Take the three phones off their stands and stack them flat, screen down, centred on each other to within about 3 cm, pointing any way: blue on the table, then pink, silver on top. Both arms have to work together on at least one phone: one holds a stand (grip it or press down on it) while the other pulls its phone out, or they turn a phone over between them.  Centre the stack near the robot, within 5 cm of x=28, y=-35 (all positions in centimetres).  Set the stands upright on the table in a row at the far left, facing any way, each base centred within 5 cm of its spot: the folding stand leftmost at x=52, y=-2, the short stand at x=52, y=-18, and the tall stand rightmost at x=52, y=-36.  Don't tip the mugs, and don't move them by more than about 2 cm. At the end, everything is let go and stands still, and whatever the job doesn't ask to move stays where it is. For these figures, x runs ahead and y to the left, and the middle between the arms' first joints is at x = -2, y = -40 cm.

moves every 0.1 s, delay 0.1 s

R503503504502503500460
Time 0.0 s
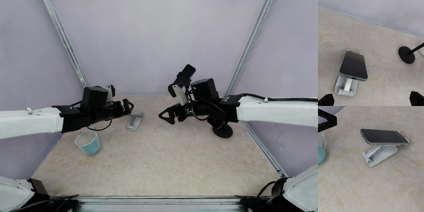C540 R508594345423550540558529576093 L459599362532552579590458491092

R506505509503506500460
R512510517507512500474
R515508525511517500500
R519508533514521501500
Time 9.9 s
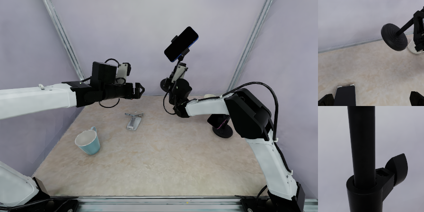C540 R521574405505475597597523501016 L474579375542544580591484462092

R437540502495486490490 L505492507502503504500
R445535500496487491490 L503495505502502503500
R443534497497486492490 L503495505502503504500
R443536497497486492490 L505494506502504505500
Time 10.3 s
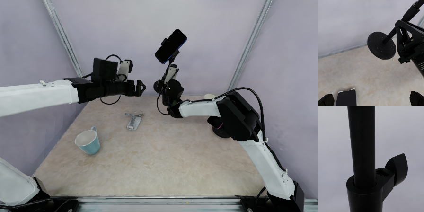C540 R509576405498476597598521507016 L476576377543543580590487459092

R451544501497489493490 L507489508503505505500
R459555502496490492490 L508488509504505505500
R469566502495492492490 L507489508504505506500
R476571503495493492490 L508490509504505506500
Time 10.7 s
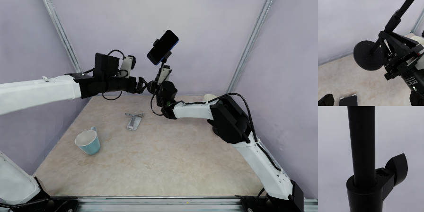C540 R499579405491476597597520514016 L479572380545541579588493453092

R480567502496494493490 L508490509503506506500
R482559501498494495490 L508490509503506506500
R485558498496495493490 L507491508503506506500
R488560496494495491490 L507492507503505506500
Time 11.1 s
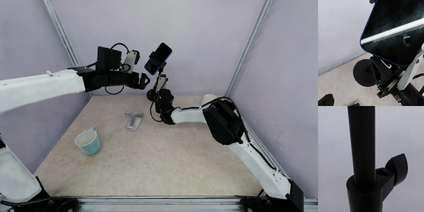C540 R498592406490481598598516513016 L482568382547540578586499449092

R489554495494495492490 L505496505502504505500
R490565494491495489490 L505495505502504505500
R491578494488495486490 L505495505502504505500
R491574494489495486490 L504496504501503504500
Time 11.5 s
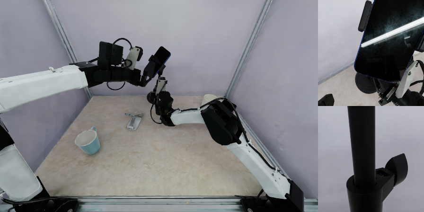C540 R498596406489483598598514513016 L484565384549540578583505445092

R490571494489495487490 L502498503501503503500
R490572494489495487490 L502499503500503503500
R491574494489495487490 L503497505501503503500
R492571494490495488490 L503497505501502502500
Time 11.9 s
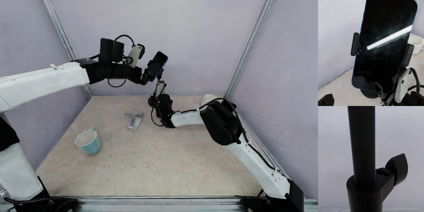C540 R497603406488489599599509513016 L486562386550539577581509442092

R492573493489495487490 L502498504501502502500
R493570493490495488490 L501500502
R493563493491496489490 L503498505500502503500
R494556493492496491490 L505498507501502503500
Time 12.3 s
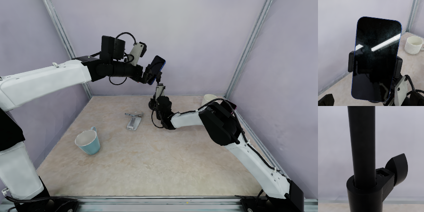C540 R497608406487494599599505513016 L487561387551539576580512441092

R495552493493496492490 L505498508501502503500
R495550493494496493490 L503502505
R495549493494496493490 L503504504
R495548493494496493490 L503504505
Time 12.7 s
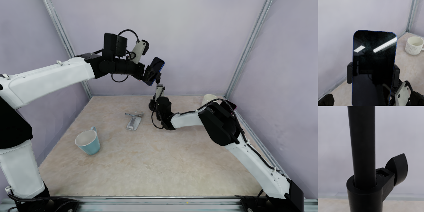C540 R497610406486495599599504514016 L489560389552539576578515439092

R496545493495497493490 L504504507
R497534495496498495490 L504505507499501500500
R497515496 L503505505
R497503497 L501503502
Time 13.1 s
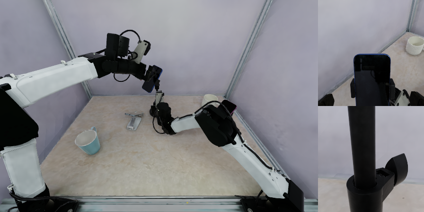C540 R497621405484500599599500516016 L491561391552540576578515439092

R498503498
R498503498
R499503499
R500503500
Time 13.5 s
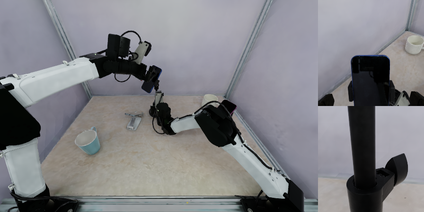C540 R496621404483500599599500517016 L491561391552540575577515438092

R501503500
R501503501
R501503500
R501503500
R501503500
R501503500
R501503500
R501502501
R501503500
R501502500
R501502500
R501503500
R500502500
R500502500
R500502500
R500502500
R500502500
R500502500
R500502500
R500502500 L504502505
R500502500 L508505510
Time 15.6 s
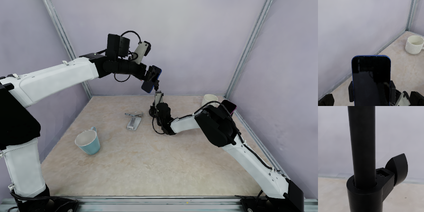C540 R496621404483500599599500517016 L491561391552540575577515438092

R500502500 L513509517
R500502500 L516517521499501501500
R501502500 L514519517
R500502500 L512519514498501502500
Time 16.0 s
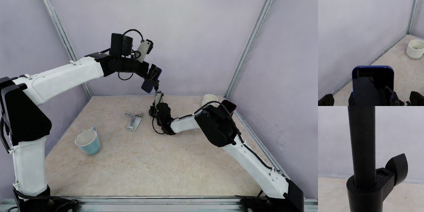C540 R496621404483500599599500517016 L494561396553538576578515439092

R500502500 L510515512
R500502500 L510509511
R500502500 L510510510499502501500
R500502500 L507512506
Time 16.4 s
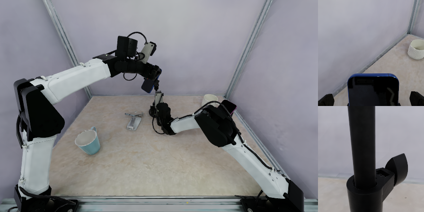C540 R496621404483500599599500517016 L497564400553538576577515438092

L506513505
L505513506
L506511508
L506512508
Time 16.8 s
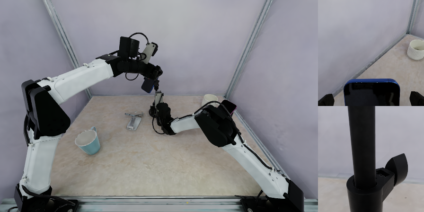C540 R496621404483500599599500517016 L499564401554539575577514437092

L505514507
L504513505
L502511503
L502509502
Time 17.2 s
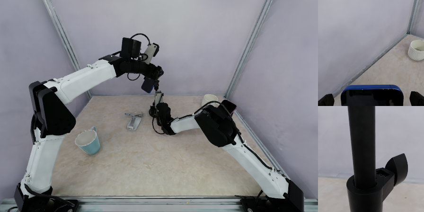C540 R496621404483500599599500517016 L500566403554539575577514437092

L501508501
L501508501
L501508501
L501507501
L501507501
L501507501
L500504501
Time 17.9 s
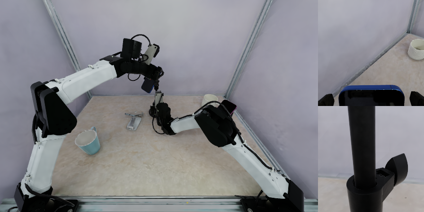C540 R496621404483500599599500517016 L500567403554540574576514437092

hold
hold
hold
L500499500501500500460
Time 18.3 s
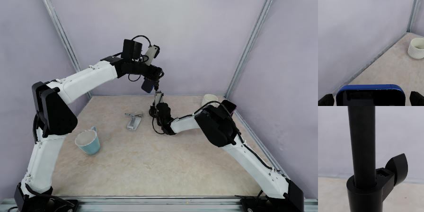C540 R496621404483500599599500517016 L500568403554541574576514437092

L500499500501500500460
L500499500501500500460
L500500500500500500460
L500500499500500500460
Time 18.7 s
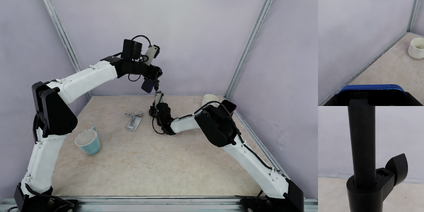C540 R496621404483500599599500517016 L500568404554540574576514437071

L500500500500500500460
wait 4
L500499499502498501490
L499498499503496502490
L498498498505493504490
L496497499506490505490
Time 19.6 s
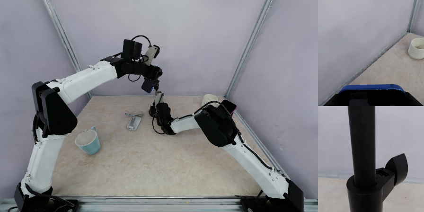C540 R496621404483500599599500517016 L500568404554540574576514437071

L494497499508486507490
L494496499509484508490
L493496498510483509490
L494496498510483509490
